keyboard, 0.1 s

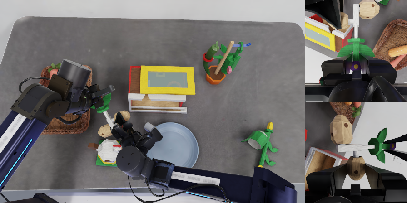R -68 671 257, -34 25 91, -37 -92 12, 35. L -139 619 294, 21 87 45, -91 34 -22, 13. Camera 865, 4 90 43, 100 -4 0

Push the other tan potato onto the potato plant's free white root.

R> x35 L> a1 x13
